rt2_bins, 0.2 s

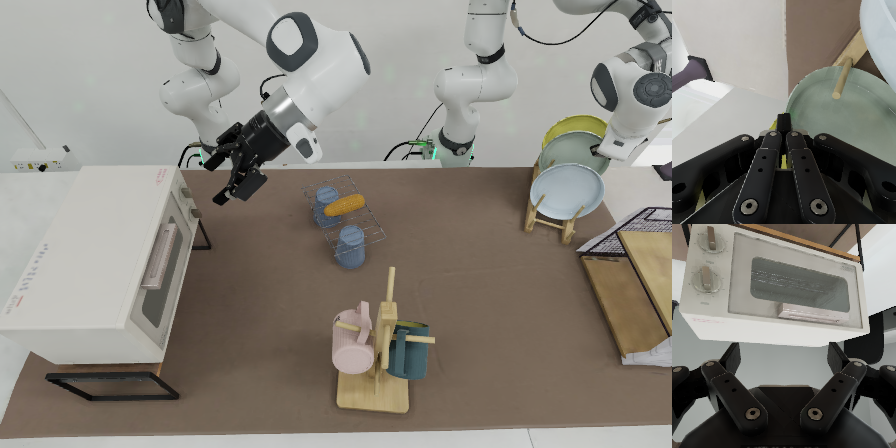R 573 -260 410, 27 -77 -57, 94 33 0, 87. L 276 754 194, -36 42 -84, -4 -90 -43, 3. Camera 1051 -58 916, -61 3 -80, 4 100 1

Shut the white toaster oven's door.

0 128 128 127 128 128 128 0 128 128 128 128 128 128 255
